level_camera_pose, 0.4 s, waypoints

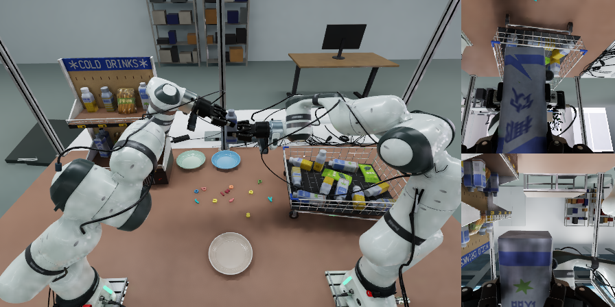R -8 520 837, -100 0 -3, 3 0 -100, 49. L 5 476 838, 87 48 3, -3 -1 100, 49. Camera 996, 0 61 79, 100 0 0
R498630459400500497503500400049 L501619460587548503497499600049

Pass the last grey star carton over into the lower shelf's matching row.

R500630459400500497503500400080 L499619459588548503497499600009
